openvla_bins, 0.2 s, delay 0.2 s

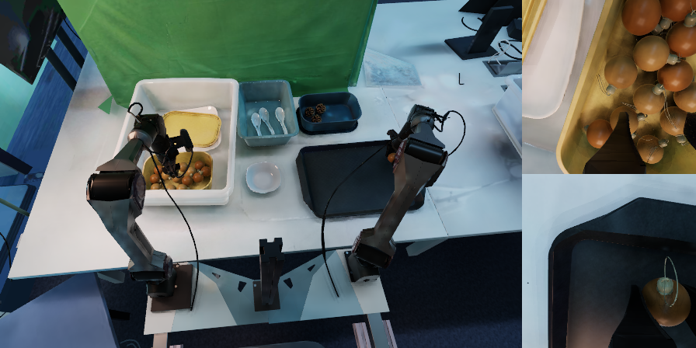R 489 -60 1022, 1 53 85, 27 81 -51, 36. L -301 -21 949, 1 53 85, 42 77 -48, 51. Camera 893, -1 -51 -86

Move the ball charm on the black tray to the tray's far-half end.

128 128 128 128 128 128 63 128 128 128 128 128 128 133
